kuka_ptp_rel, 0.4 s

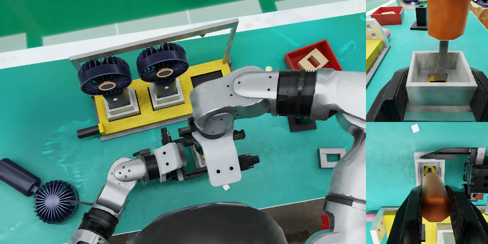R joints -97 -47 91 -10 5 -24 73, 197 -51 115, -18 1 -98, -6 100 2, 22. L joints -16 21 -34 18 -11 -18 -51, 199 -55 39, 9 -98 -17, -100 -9 -1, 49. Camera 98 16 731, 24 -4 -97, -17 -99 0

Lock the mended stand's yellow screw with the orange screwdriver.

R: PTP_REL {A1 -0.09, A2 0.13, A3 -0.07, A4 0.36, A5 0.13, A6 -0.23, A7 0.14}
R: GRIP(0.0)
L: GRIP(8.0)
